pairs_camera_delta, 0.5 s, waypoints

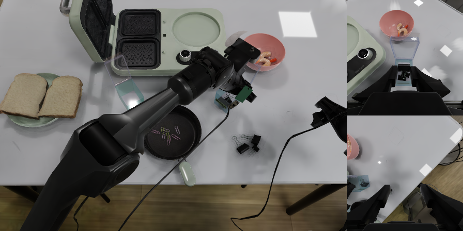R 347 46 583, 7 27 96, 63 73 -25, 70. L 161 -85 714, 40 4 91, 69 64 -33, 27. Camera 680, 0 -47 -88

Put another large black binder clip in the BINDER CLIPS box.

R: position x=+1 y=+1 z=-1 rotation rx=-0.3 ry=+0.0 rz=+0.0 grip=-1 | L: position x=-2 y=+8 z=+16 rotation rx=-0.4 ry=+0.0 rz=-1.0 grip=-10
